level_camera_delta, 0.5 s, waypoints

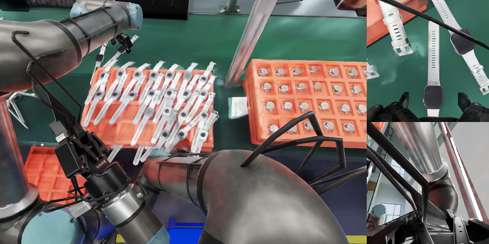R -233 338 137, -54 -43 73, 6 -88 -48, 45. L -303 695 679, 0 100 0, -82 0 57, 88. Camera 710, -1 92 39, 100 1 0

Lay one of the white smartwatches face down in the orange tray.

R499500500501501500501 L500501499500500500460
